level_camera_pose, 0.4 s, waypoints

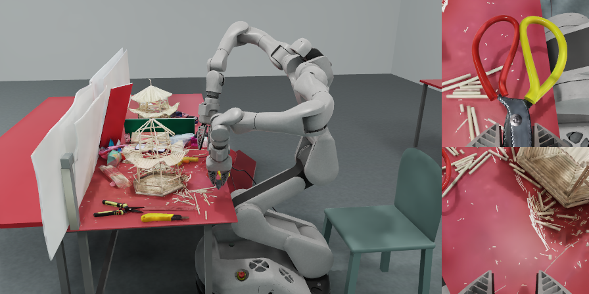R -79 694 1896, -16 93 -32, -91 -1 42, 37. L -11 744 1606, -2 88 47, 100 0 5, 27. Camera 822, 0 34 94, 100 0 0
R480673724484593468409499542037 L497686651498588547600500505027

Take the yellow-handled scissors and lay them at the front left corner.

R463677746470593478439499579034 L503691626495588546600500510000
